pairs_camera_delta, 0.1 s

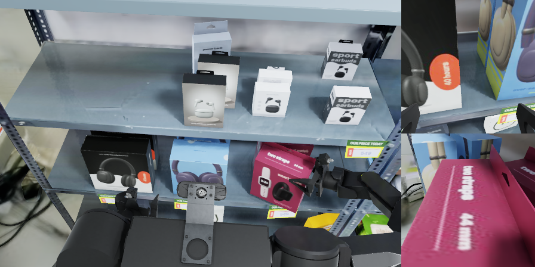R 310 126 1130, -84 -17 51, 48 -66 57, 70. L -186 201 1143, 25 -52 82, 97 19 -17, 89. Camera 1124, 0 -65 -76

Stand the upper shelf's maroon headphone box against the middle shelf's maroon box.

R: position x=-1 y=+5 z=+5 rotation rx=+0.1 ry=-0.3 rz=-0.4 grip=-40 | L: position x=+0 y=+0 z=+0 rotation rx=+0.0 ry=+0.0 rz=+0.0 grip=+1
